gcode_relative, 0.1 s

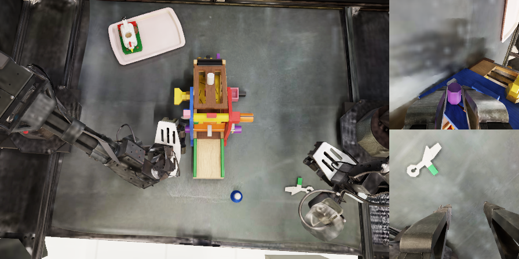R -117 -247 136, 17 26 -95, 57 76 31, 36. L -21 73 54, 68 -22 -70, 72 3 70, 19. Camera -225 26 863, 25 2 -97, 5 -100 0

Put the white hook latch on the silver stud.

T1 G91 G1 X-0.4 Y-2.5 Z-7.1 A-2.3 B0.9 C3.0 S36.4
T2 G91 G1 X0.0 Y0.0 Z0.0 A0.0 B0.0 C0.0 S0.0
